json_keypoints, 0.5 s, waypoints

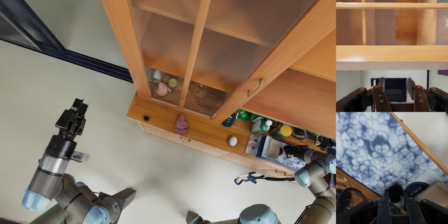R 671 -568 83, 26 22 -94, -64 77 0, 26. L 434 379 682, 100 0 0, 0 0 -100, 45. Camera 338 52 1363, 24 8 -97, 33 -94 0
{"right": {"points": [640.0, -594.7, 196.3, 685.8, -586.0, 83.4, 656.0, -550.6, 83.5]}, "left": {"points": [313.9, 378.7, 682.8, 433.9, 378.6, 649.8, 434.0, 378.4, 715.2]}}

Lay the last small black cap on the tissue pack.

{"right": {"points": [622.7, -572.6, 241.3, 673.7, -570.0, 128.4, 634.0, -522.6, 128.5]}, "left": {"points": [313.9, 378.7, 682.9, 433.8, 378.7, 649.9, 434.0, 378.4, 715.0]}}
